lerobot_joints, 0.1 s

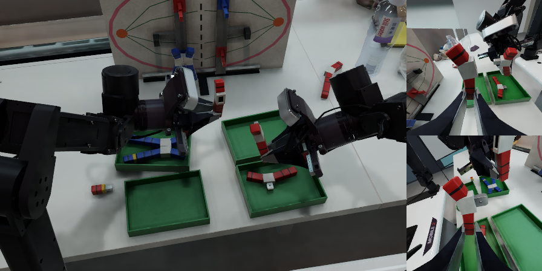R joints 20 81 41 -12 -53 -31, 247 -69 118, 6 88 -47, 95 -20 -24, 16. L joints -20 102 51 29 64 33, 341 18 145, 8 -98 -16, -98 -5 -19, 16. Camera -148 109 715, 60 -8 -79, -14 -99 0
{"right_j1.pos": 20.1, "right_j2.pos": 80.5, "right_j3.pos": 40.7, "right_j4.pos": -11.8, "right_j5.pos": -52.9, "right_j6.pos": -31.1, "right_grip.pos": 18, "left_j1.pos": -20.1, "left_j2.pos": 102.3, "left_j3.pos": 51.5, "left_j4.pos": 29.2, "left_j5.pos": 63.8, "left_j6.pos": 33.3, "left_grip.pos": 18}

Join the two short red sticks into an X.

{"right_j1.pos": 21.6, "right_j2.pos": 89.7, "right_j3.pos": 38.8, "right_j4.pos": 21.7, "right_j5.pos": -68.5, "right_j6.pos": -14.6, "right_grip.pos": 0, "left_j1.pos": -20.3, "left_j2.pos": 102.3, "left_j3.pos": 51.7, "left_j4.pos": 30.2, "left_j5.pos": 64.8, "left_j6.pos": 33.0, "left_grip.pos": 0}
